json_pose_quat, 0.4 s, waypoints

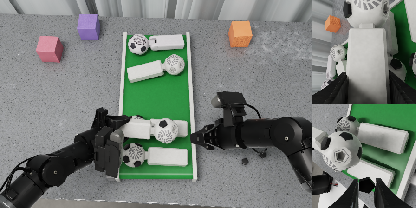R 233 -89 166, 17 66 -73, 29 -74 -60, 18. L 256 91 156, 56 -63 -54, -64 8 -77, 44. Camera -1 0 850, 42 2 -91, 3 -100 -1
{"right": {"position": [0.233, -0.089, 0.166], "rotation": [0.340, -0.924, -0.109, -0.135], "gripper": 0.018}, "left": {"position": [0.256, 0.091, 0.156], "rotation": [0.070, -0.480, 0.733, -0.477], "gripper": 0.044}}

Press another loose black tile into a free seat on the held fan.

{"right": {"position": [0.247, -0.065, 0.189], "rotation": [0.394, -0.901, -0.104, -0.150], "gripper": 0.013}, "left": {"gripper": 0.000}}
